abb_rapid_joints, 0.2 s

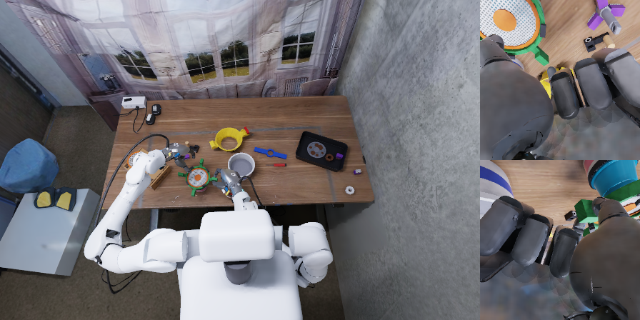R joints -74 -13 -45 -127 -65 -39 14, 390 111 123, 16 56 -81, -97 25 -2, 13, tips -46 -155 228, -46 -176 229, -17 -148 130, 6 -146 128, 25 -145 122. L joints 62 62 -2 -126 22 2 -50, 444 223 193, -17 1 -99, 98 -10 -17, 72, tips -88 126 220, -90 211 218, -37 148 124, -17 150 123, 3 155 118. Camera -130 -5 1335, 46 -2 -89, -5 -100 -1
T_ROB_R: MoveAbsJ [-73.8,-13.4,-45.3,-127.3,-64.9,-39.5,14.4], vmax, fine, tool0;
T_ROB_R: g_MoveTo 12.7;
T_ROB_R: Set_thumb [-45.6,-155.3,227.8];
T_ROB_R: Set_index [-45.5,-175.6,229.2];
T_ROB_R: Set_middle [-17.3,-147.5,129.9];
T_ROB_R: Set_ring [6.2,-146.5,127.8];
T_ROB_R: Set_little [25.0,-145.1,122.1];
T_ROB_L: MoveAbsJ [62.1,61.6,-2.0,-125.5,21.7,2.2,-50.3], vmax, fine, tool0;
T_ROB_L: g_MoveTo 72.3;
T_ROB_L: Set_thumb [-88.2,125.8,219.5];
T_ROB_L: Set_index [-90.2,211.5,218.3];
T_ROB_L: Set_middle [-36.6,148.3,124.4];
T_ROB_L: Set_ring [-17.0,150.2,123.4];
T_ROB_L: Set_little [2.7,154.8,118.0];

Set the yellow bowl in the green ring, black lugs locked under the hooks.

T_ROB_R: MoveAbsJ [-73.7,-13.4,-45.3,-127.4,-64.8,-39.5,14.4], vmax, fine, tool0;
T_ROB_R: g_MoveTo 0.0;
T_ROB_R: Set_index [-45.4,-175.3,229.1];
T_ROB_R: Set_middle [-17.3,-147.6,129.8];
T_ROB_R: Set_ring [6.2,-146.3,127.9];
T_ROB_L: g_MoveTo 74.8;
T_ROB_L: Set_thumb [-88.0,126.3,219.6];
T_ROB_L: Set_index [-89.9,210.7,218.5];
T_ROB_L: Set_middle [-36.6,148.2,124.5];
